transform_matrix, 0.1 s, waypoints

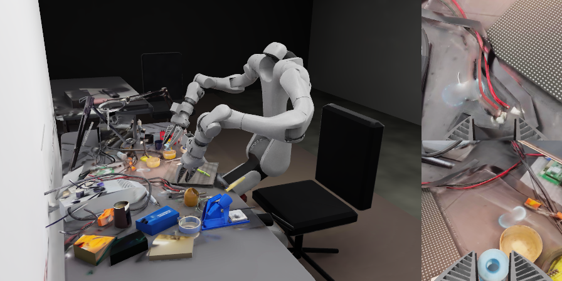R 478 -243 116, 59 37 -72, 56 -83 3, 32. L 507 130 77, 22 -43 -87, -96 -24 -12, 40. Camera 915 1625 826, -32 -88 -34, -94 34 0
right matrix: 0.589 0.557 0.586 0.478 0.420 -0.830 0.367 -0.243 0.691 0.030 -0.722 0.116; gripper: 0.032
left matrix: 0.162 -0.962 0.219 0.507 -0.867 -0.245 -0.433 0.130 0.470 -0.119 -0.874 0.077; gripper: 0.040

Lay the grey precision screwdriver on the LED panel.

right matrix: 0.667 0.444 0.598 0.390 0.334 -0.896 0.293 -0.297 0.666 0.004 -0.746 0.094; gripper: 0.022
left matrix: 0.152 -0.959 0.239 0.589 -0.869 -0.245 -0.430 0.180 0.471 -0.142 -0.871 0.067; gripper: 0.042
